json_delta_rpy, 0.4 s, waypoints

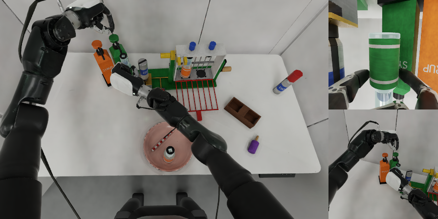R 604 132 119, 99 -1 -14, 1 100 -1, 40, tips 4 118 185, 6 181 179, 0 118 110, -25 125 117, -49 124 113. L 668 168 252, 11 -41 -91, 95 -21 21, 0, tips 1 146 180, 3 157 179, 10 119 114, 34 124 118, 58 125 113. Camera 151 2 717, 40 -3 -92, -2 -100 3

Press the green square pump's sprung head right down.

{"right": {"position": {"x": -1.9, "y": 3.6, "z": 2.2}, "rotation": {"roll": 0.8, "pitch": 0.1, "yaw": 0.0}, "grip": 0.00, "thumb": {"thumb_x": -0.1, "thumb_y": -0.3, "thumb_z": 0.0}, "index": {"index_x": 0.0, "index_y": -0.2, "index_z": 0.0}}, "left": {"position": {"x": 0.0, "y": 0.1, "z": 0.0}, "rotation": {"roll": 0.4, "pitch": -0.1, "yaw": -0.3}, "thumb": {"thumb_x": 0.1, "thumb_y": -0.6, "thumb_z": 0.3}, "index": {"index_x": 0.0, "index_y": -0.4, "index_z": -0.2}, "middle": {"middle_x": 0.0, "middle_y": 0.0, "middle_z": -0.1}}}
